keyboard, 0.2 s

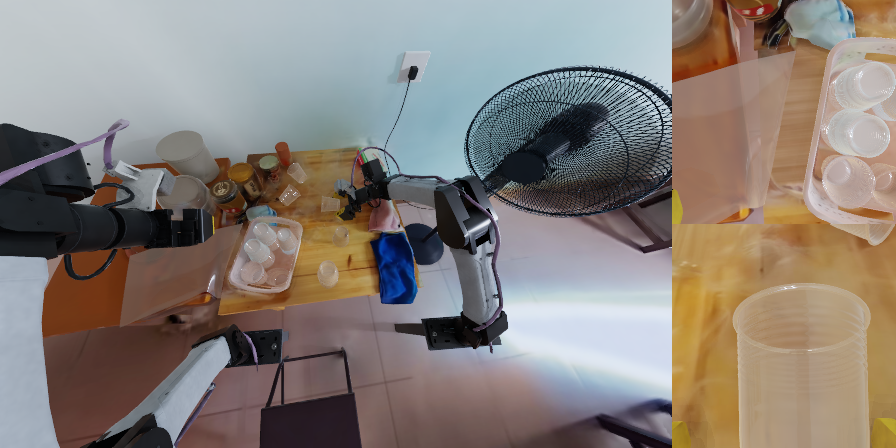R 22 611 397, -85 51 -8, -7 4 100, 74. L -299 348 170, -3 89 46, 100 -1 7, 92. Camera 638, 3 89 46, 100 -3 0

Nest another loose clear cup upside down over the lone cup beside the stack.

R> a4 f6 x1
